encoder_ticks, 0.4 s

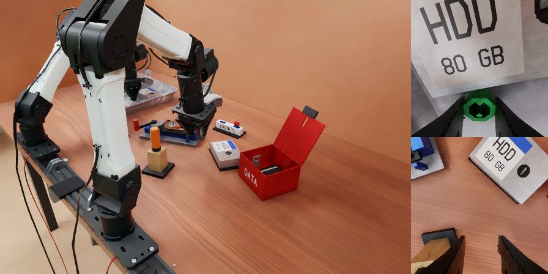R joints 17 92 63 -49 -1 5, 310 -154 113, 20 7 -98, 19 -98 -3, 34. L joints 19 142 116 -63 0 34, 446 410 20, 1 0 -100, -25 -97 0, 26. Camera -183 -695 521, 60 62 -50, 72 -70 0
2242,3094,2770,1486,2042,2110,34,2260,3662,3363,1326,2052,2440,26

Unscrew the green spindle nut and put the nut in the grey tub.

2242,3094,2770,1486,2042,2110,34,2261,3631,3371,1321,2052,2440,39
